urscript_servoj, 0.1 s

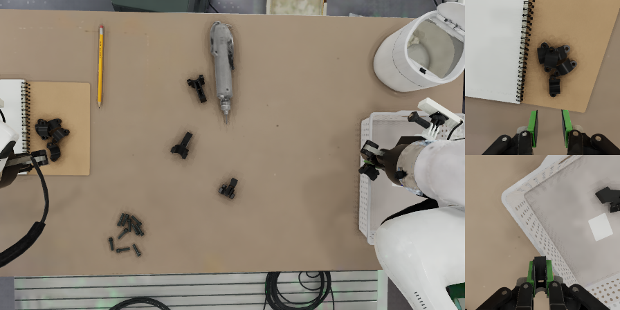R joints 4 -2 4 -129 0 127 40, 512 -338 106, 0 0 -100, -51 -86 0, 15. L joints -8 -2 3 -130 0 129 -16, 512 357 89, 0 -1 -100, 20 -98 1, 31. Camera 557 -4 803, -5 -6 -100, 0 -100 6
servoj([0.0765, -0.0417, 0.0750, -2.2492, 0.0017, 2.2170, 0.7053]) # right
rq_move(210) # right
servoj([-0.1478, -0.0309, 0.0438, -2.2656, 0.0019, 2.2457, -0.2805]) # left
rq_move(160) # left

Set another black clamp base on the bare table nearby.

servoj([0.1345, 0.0449, 0.1309, -2.1682, -0.0067, 2.2174, 0.8280]) # right
rq_move(255) # right
rq_move(159) # left
